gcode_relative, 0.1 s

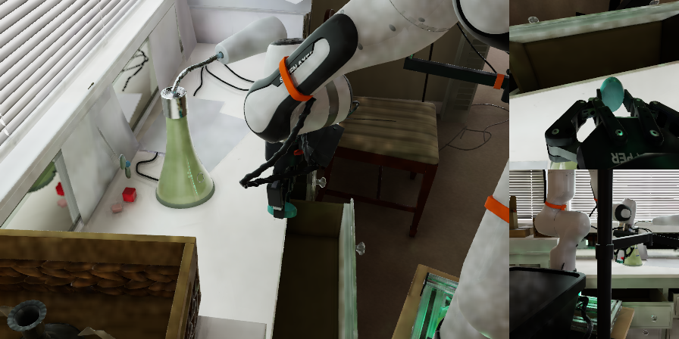R 398 -165 82, -6 14 -99, -14 98 14, 40. Camera 106 516 766, 36 -70 -62, -89 -46 0

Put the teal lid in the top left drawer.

G91 G1 X-8.9 Y-4.6 Z-4.2 A0.4 B-0.1 C0.3 S0.4
